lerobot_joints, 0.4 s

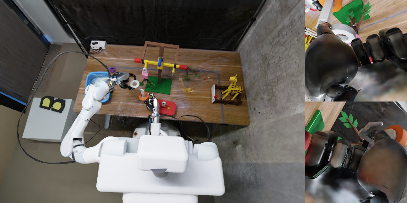R joints -72 -2 -39 -84 -28 24 -52, 425 118 150, 58 81 9, -81 58 1, 11, tips -23 -151 235, -24 -169 236, -7 -144 142, 13 -145 137, 32 -150 128. L joints 71 58 -26 -141 1 19 -51, 436 189 313, -4 -49 -87, 100 -1 -3, 59, tips -40 135 234, -41 208 235, -12 152 144, 5 158 133, 24 163 123. Camera -47 28 1254, 36 2 -93, 6 -100 0
{"right_j1.pos": -71.9, "right_j2.pos": -2.2, "right_j3.pos": -38.6, "right_j4.pos": -84.2, "right_j5.pos": -28.2, "right_j6.pos": 24.3, "right_j7.pos": -52.2, "right_grip.pos": 11, "right_thumb_x.pos": -23.5, "right_thumb_y.pos": -150.9, "right_thumb_z.pos": 234.9, "right_index_x.pos": -23.6, "right_index_y.pos": -168.8, "right_index_z.pos": 236.0, "right_middle_x.pos": -7.4, "right_middle_y.pos": -143.9, "right_middle_z.pos": 141.8, "right_ring_x.pos": 12.7, "right_ring_y.pos": -145.4, "right_ring_z.pos": 137.0, "right_little_x.pos": 32.0, "right_little_y.pos": -150.1, "right_little_z.pos": 128.3, "left_j1.pos": 71.5, "left_j2.pos": 58.3, "left_j3.pos": -25.6, "left_j4.pos": -141.1, "left_j5.pos": 1.1, "left_j6.pos": 19.3, "left_j7.pos": -50.6, "left_grip.pos": 62, "left_thumb_x.pos": -39.5, "left_thumb_y.pos": 135.5, "left_thumb_z.pos": 234.2, "left_index_x.pos": -40.9, "left_index_y.pos": 208.4, "left_index_z.pos": 235.1, "left_middle_x.pos": -12.2, "left_middle_y.pos": 152.4, "left_middle_z.pos": 144.1, "left_ring_x.pos": 5.4, "left_ring_y.pos": 158.3, "left_ring_z.pos": 132.9, "left_little_x.pos": 23.9, "left_little_y.pos": 162.6, "left_little_z.pos": 123.2}

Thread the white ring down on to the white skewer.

{"right_j1.pos": -71.9, "right_j2.pos": -2.2, "right_j3.pos": -38.6, "right_j4.pos": -84.2, "right_j5.pos": -28.2, "right_j6.pos": 24.3, "right_j7.pos": -52.2, "right_grip.pos": 0, "right_thumb_x.pos": -23.6, "right_thumb_y.pos": -150.7, "right_thumb_z.pos": 235.0, "right_index_x.pos": -23.6, "right_index_y.pos": -168.9, "right_index_z.pos": 236.0, "right_middle_x.pos": -7.4, "right_middle_y.pos": -143.9, "right_middle_z.pos": 141.8, "right_ring_x.pos": 12.7, "right_ring_y.pos": -145.4, "right_ring_z.pos": 137.0, "right_little_x.pos": 32.0, "right_little_y.pos": -150.1, "right_little_z.pos": 128.3, "left_j1.pos": 65.9, "left_j2.pos": 61.2, "left_j3.pos": -22.5, "left_j4.pos": -139.4, "left_j5.pos": -3.6, "left_j6.pos": 14.4, "left_j7.pos": -52.5, "left_grip.pos": 16, "left_thumb_x.pos": -39.5, "left_thumb_y.pos": 135.4, "left_thumb_z.pos": 234.2, "left_index_x.pos": -40.9, "left_index_y.pos": 208.4, "left_index_z.pos": 235.1, "left_middle_x.pos": -12.2, "left_middle_y.pos": 152.4, "left_middle_z.pos": 144.0, "left_ring_x.pos": 5.4, "left_ring_y.pos": 158.3, "left_ring_z.pos": 132.9, "left_little_x.pos": 23.9, "left_little_y.pos": 162.6, "left_little_z.pos": 123.2}
